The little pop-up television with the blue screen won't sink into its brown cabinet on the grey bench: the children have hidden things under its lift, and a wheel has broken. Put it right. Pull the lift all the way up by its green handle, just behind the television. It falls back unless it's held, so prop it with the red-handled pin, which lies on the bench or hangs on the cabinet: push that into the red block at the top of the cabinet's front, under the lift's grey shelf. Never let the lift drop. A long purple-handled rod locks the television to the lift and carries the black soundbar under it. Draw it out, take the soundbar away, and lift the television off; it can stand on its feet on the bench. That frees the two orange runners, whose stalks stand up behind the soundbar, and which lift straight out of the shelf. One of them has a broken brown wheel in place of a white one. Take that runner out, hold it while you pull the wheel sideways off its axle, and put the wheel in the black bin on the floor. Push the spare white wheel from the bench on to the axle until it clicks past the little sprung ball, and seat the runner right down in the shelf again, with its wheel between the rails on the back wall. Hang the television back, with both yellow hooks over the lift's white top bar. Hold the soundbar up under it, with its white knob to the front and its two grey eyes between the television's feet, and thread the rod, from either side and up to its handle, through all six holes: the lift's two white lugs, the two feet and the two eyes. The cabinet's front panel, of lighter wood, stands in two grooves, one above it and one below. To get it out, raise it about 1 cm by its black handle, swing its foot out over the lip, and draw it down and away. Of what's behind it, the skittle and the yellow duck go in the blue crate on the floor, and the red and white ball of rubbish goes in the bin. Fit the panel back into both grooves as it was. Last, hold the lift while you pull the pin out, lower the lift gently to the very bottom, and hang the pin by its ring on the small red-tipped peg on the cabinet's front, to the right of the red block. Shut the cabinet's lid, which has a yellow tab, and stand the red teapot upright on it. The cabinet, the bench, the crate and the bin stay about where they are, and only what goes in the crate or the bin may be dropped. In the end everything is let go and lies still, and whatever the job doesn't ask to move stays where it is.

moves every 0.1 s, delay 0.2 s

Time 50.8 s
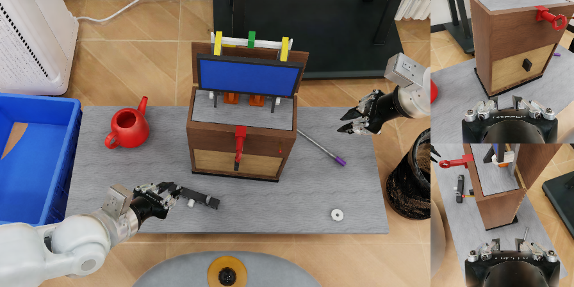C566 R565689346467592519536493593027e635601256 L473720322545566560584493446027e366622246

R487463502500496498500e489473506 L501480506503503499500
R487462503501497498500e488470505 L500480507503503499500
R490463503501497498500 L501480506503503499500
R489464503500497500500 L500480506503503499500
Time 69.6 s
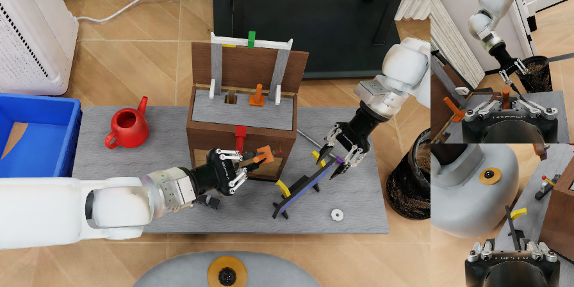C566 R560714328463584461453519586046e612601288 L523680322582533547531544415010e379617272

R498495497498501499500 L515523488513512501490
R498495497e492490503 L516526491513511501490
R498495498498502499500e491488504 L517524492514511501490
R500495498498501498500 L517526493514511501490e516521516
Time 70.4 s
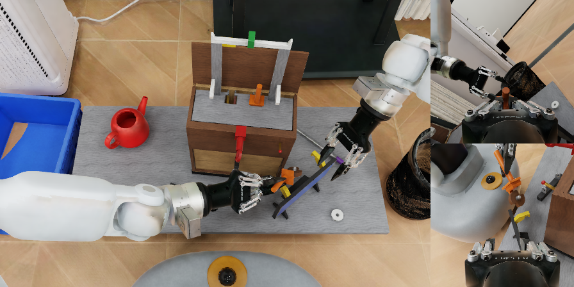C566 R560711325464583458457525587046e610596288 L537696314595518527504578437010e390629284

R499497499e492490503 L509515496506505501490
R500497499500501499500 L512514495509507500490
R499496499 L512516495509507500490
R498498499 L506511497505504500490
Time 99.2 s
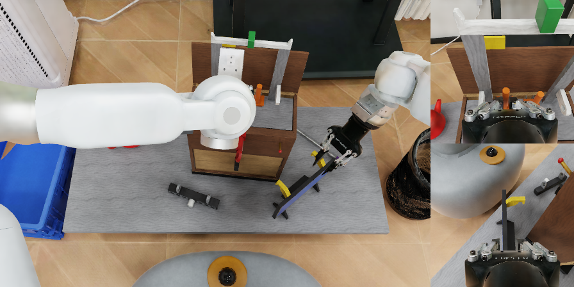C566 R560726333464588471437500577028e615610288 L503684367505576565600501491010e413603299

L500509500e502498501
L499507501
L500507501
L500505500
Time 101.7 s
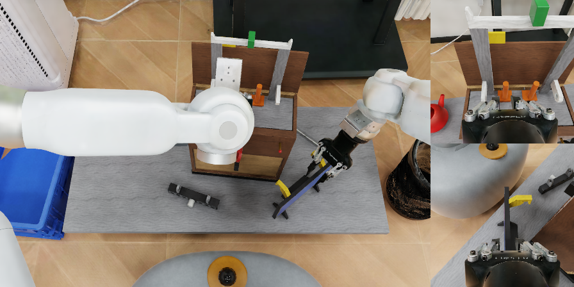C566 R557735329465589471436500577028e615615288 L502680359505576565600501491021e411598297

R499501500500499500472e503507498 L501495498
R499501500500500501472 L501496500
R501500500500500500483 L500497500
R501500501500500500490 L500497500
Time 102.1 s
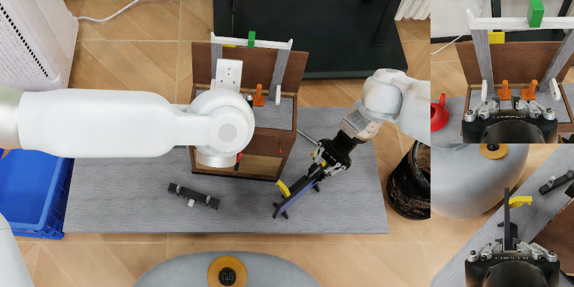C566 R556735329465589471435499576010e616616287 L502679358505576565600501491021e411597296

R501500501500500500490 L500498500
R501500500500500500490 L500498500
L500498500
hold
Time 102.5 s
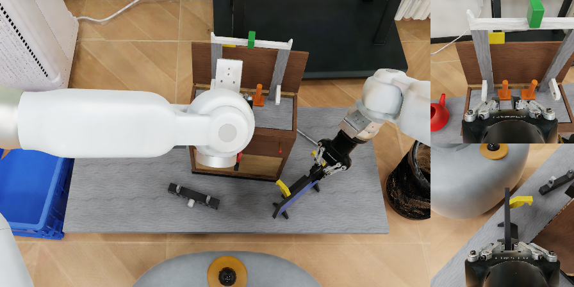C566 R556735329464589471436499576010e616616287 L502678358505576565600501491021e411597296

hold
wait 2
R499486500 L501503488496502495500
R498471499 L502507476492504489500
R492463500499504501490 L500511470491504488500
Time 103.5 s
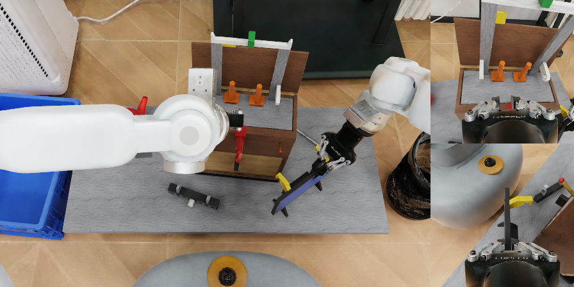C566 R554720327462588471443502582010e620610282 L502682346524581554597481486021e396603288

R484465494498508503490 L489519476496503497500
R485465493498508502490 L487521478497502499500
R485464493498508502490 L486523478497502500500
R486464493498508502490 L486523478496502501500e486517485
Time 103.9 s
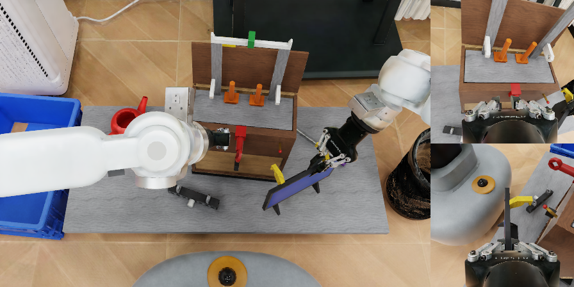C566 R548707324456586473454504588010e625606276 L498689337530582549595475484021e386612281

R486465493498508502490 L485523479496502501500e486517485
R485465493498507502490 L486522480497501500500
R486465493498507502490 L486522479497501500500
R486464494498507501490 L486523478497502500500
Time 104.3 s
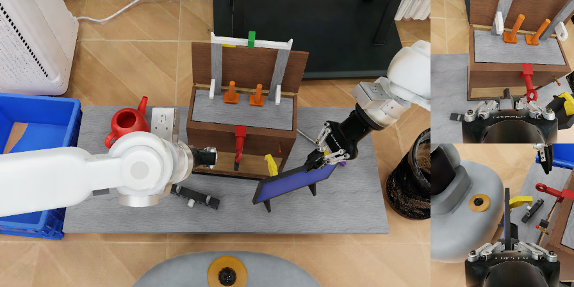C566 R543694321451584475465507593010e628603270 L491697330530584545595475483021e381617274

R486464495497506501490 L486523479497502501500
R486464497498505500490 L486525480497502501500
R487465498498504498490 L487525481498502501500
R487463498498503497490 L487527482
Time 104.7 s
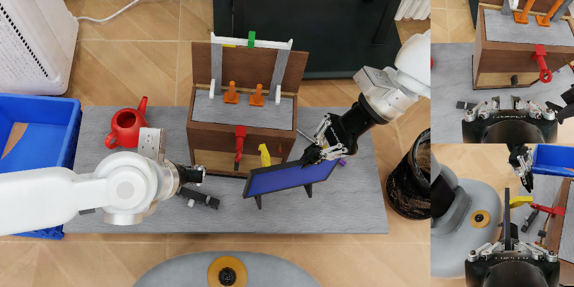C566 R539681318449582476474512596010e629599267 L486705323531585543595475481021e376620268

R486464500498502496490 L489528482498502501500
R486464502498502496490 L489530485499502502500e495515490
R486464503498502496490 L490530487499502503500e497517493
R485465508500503496490 L492531488500502503500
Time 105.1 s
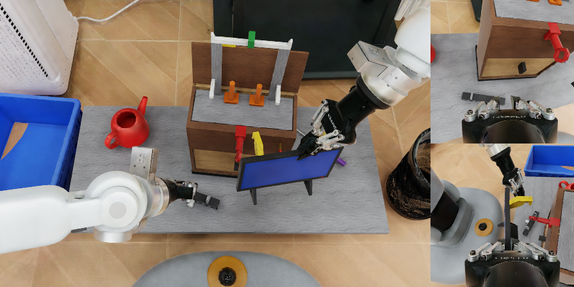C566 R534667318452584474480518596010e627593268 L481715318530586542595478478021e374623263

R483467511502504496490 L493531493501501503500
R480471516503505497490e481470503 L494534493501501504500
R479475519505507498490e480468502 L496534495502502504500
R481482524507509498490 L496535496502502504500
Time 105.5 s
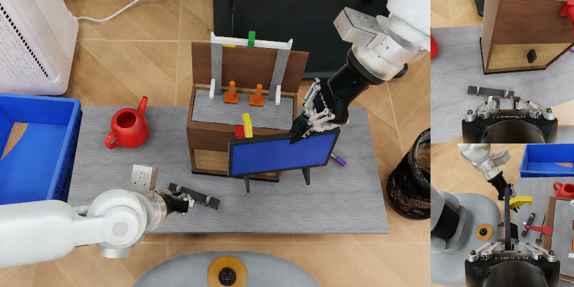C566 R527655321455586477486518597010e621585270 L478726316527586544595483476021e374629263

R480485525508509499490 L496535498503502505500
R478487526508509500490 L497535499503502505500
R477487526509509500490e485479499 L498535499503502505500e510524507
R486492515506506500490e486477495 L498522498501501503500e505518501
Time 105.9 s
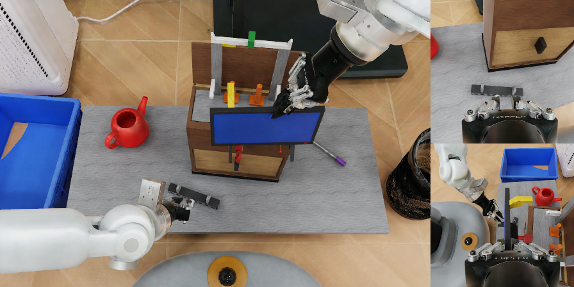C566 R519649331455589493501508600010e616577271 L477739317523584549595490472021e377635267

R493495514504504499490 L499520498500500502500
R494497519503504500490 L499520502502501503500
R492495520504504500490 L498523500502501503500
R495497511e485482497 L498514498
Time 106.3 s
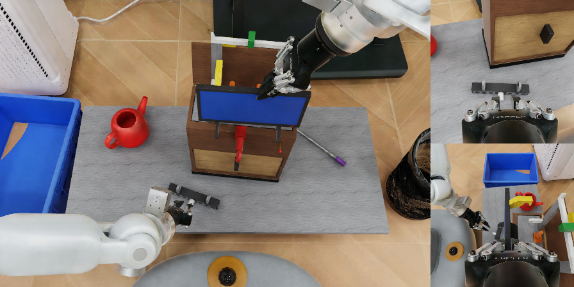C566 R515647339455589503508501600010e611571271 L477747318520583552595495470021e380640269

R497498509e482478496 L498512498500501502500
R503499513 L499511499501501502500
R503498513 L499513498
R500498510 L499511498501500501500
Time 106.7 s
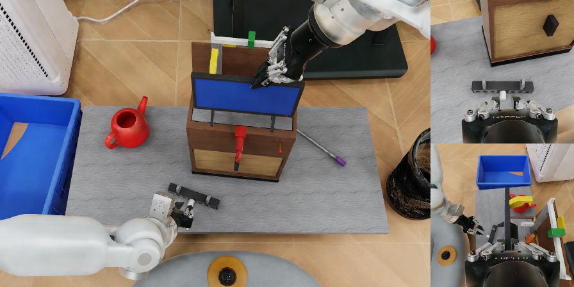C566 R514646343455589505510499599010e606567271 L476751319519582553595498469021e382643271

R500500509e484487500 L499510499
R500500509e482484499 L499510497500501502500
R503499510 L499509498
R502497509 L500509498
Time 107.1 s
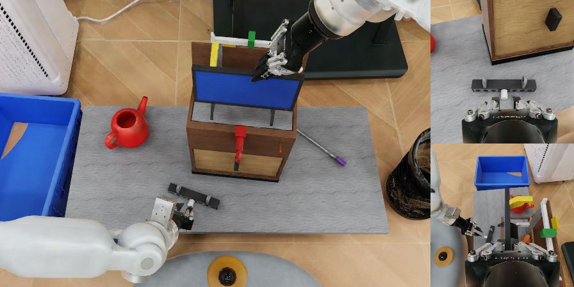C566 R513646346455589505510499599010e603564272 L476754319518582555595500469021e383645271

R500498505 L500507498e501507497
R500499502e494495500 L500504498e500506497
Re494495499 L500502499
R500498501 L499502499
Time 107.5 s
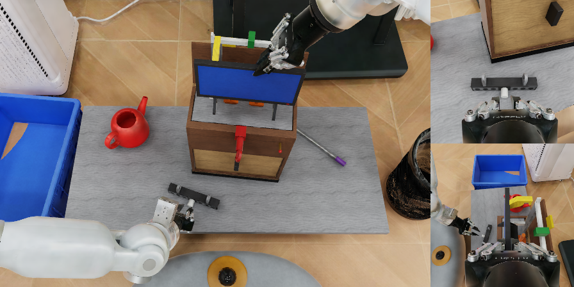C566 R514646348455589505511499599010e600562272 L476756319518582555595501468021e384646272

R499498501 L500502498
R499498501 L500502498
R499498501
hold
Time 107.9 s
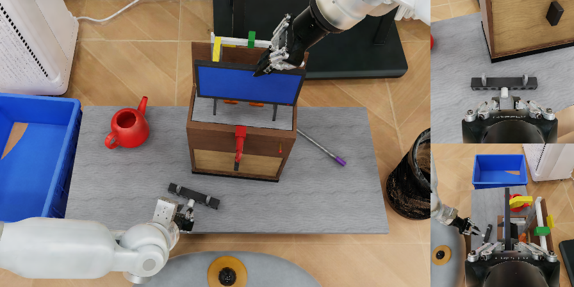C566 R514646348455589506511499599010e599562272 L476756319517582554595501468021e384647271

hold
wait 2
R500501503
R500501506
R501502505
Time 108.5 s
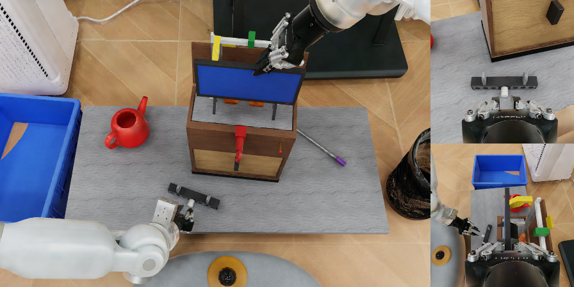C566 R514645349455589506511499599010e599561272 L476756318517582554595501468021e384647271

R501503505e490495502
R501503506e488495503
R502502505
R501501506
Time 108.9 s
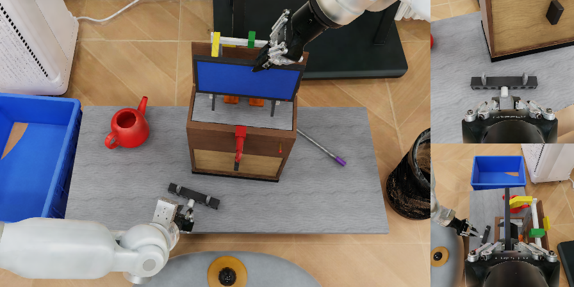C566 R514646351455589506510499599010e597561273 L476756318517582554595501468021e384647271

R500502506
R501502504
R501502505
R501503506e491498504
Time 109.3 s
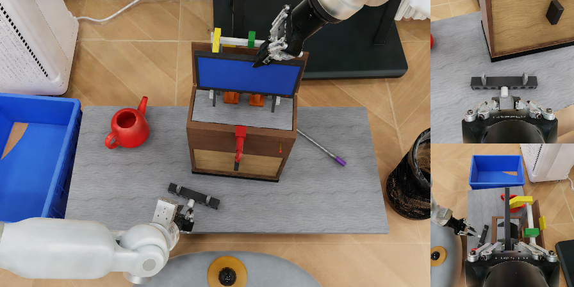C566 R514646354454589506511499599010e595560274 L476756318517582554595501468021e384647271

R501503505e491498503
R502505503
R501505503
R500508502
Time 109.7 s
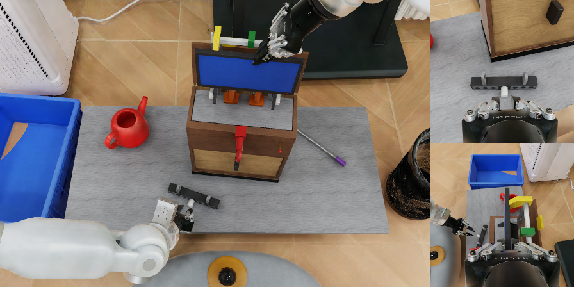C566 R514647356455589506511499599010e593560276 L476756318517582554595501468021e384647271

R501509501
R501507500
R501507500
R501508500
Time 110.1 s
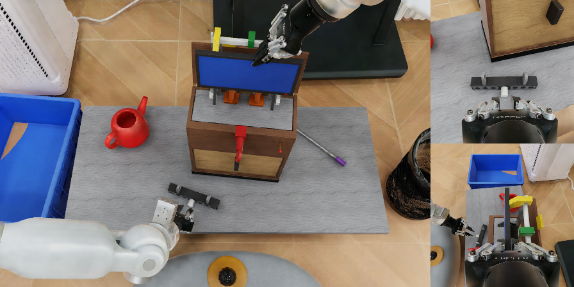C566 R514649356455589506510499599010e593561276 L476756318517582554595501468021e384647271

R501508500
R502506500
R502505500
R501505500
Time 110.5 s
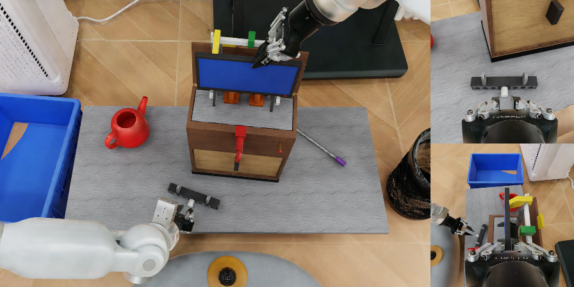C566 R514650356454589506510499599010e593561277 L476756318517582554595501468021e384647271

R501505500
R502505500
R502505500
R501505500
R501505500
R500500500
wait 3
R500500500500500500516
R500500500500500500516
R514482498501500499514
R527464496502500498505
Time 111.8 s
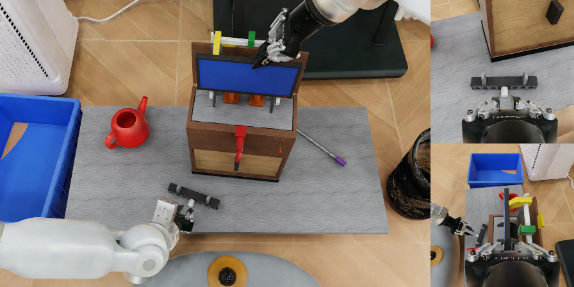C566 R514651356454589506511499599021e593560275 L476756318517582554595501468021e384647271

R533463497504502495500
R533474496505503493500
R532482492505503493500
R533484492506503493500
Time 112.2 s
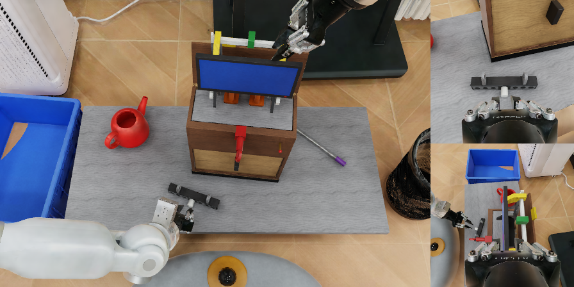C566 R525639354461592511512494599025e596556268 L476756318517582554595501468021e384647271

R534494494505503493500
R534503495504503494500
R531517496502503497500
R526525497502503500500
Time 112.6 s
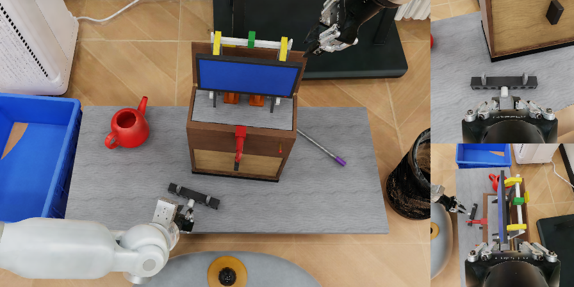C566 R539635353471594519515485598025e600553259 L476756318517582554595501468021e384647271

R522532497501503501500
R519533497e513509498
R518534498499502502500e512510501
R520535499499503502500
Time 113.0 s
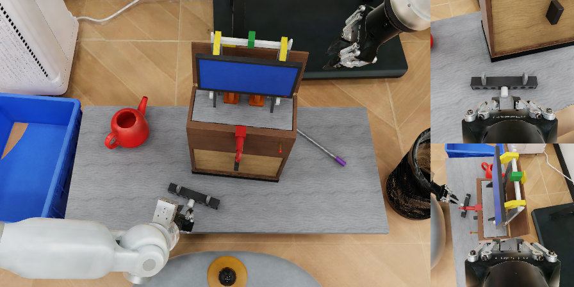C566 R548646353472593523519482596025e607556256 L476756318517582554595501468021e384647271

R520536498500503501500
R518535497500502501500
R517535496499502502500
R518536498499503502500
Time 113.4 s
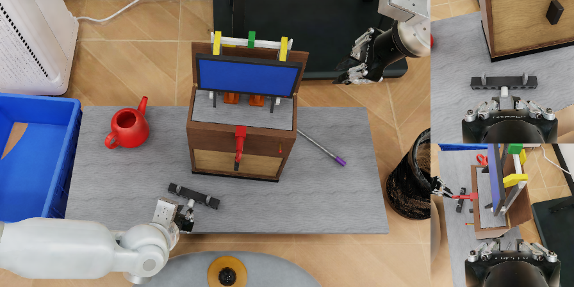C566 R556658353471592525523481595025e612561256 L476756318517582554595501468021e384647271

R517536498499503502500
R516536497499503502500e519523502
R516536497499503502500e520525502
R514536497499503503500
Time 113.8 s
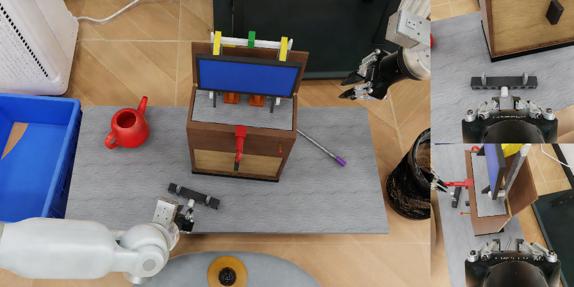C566 R563672354471592527527481594025e617567257 L476756318517582554595501468021e384647271

R514535497500503503500
R515537496499504503500
R514537496498504503500
R514537497499504503500
